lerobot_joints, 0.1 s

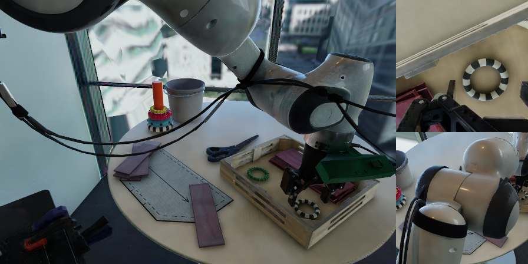R joints -23 52 4 -80 -3 132 -77, 684 -249 29, -1 0 -100, -87 50 1, 80. Camera 202 -431 463, 54 69 -47, 78 -62 -1
{"j1.pos": -23.4, "j2.pos": 52.4, "j3.pos": 4.3, "j4.pos": -79.8, "j5.pos": -3.0, "j6.pos": 131.6, "j7.pos": -77.4, "grip.pos": 91}

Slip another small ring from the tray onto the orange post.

{"j1.pos": -23.5, "j2.pos": 53.6, "j3.pos": 4.3, "j4.pos": -79.0, "j5.pos": -3.1, "j6.pos": 132.2, "j7.pos": -78.0, "grip.pos": 90}
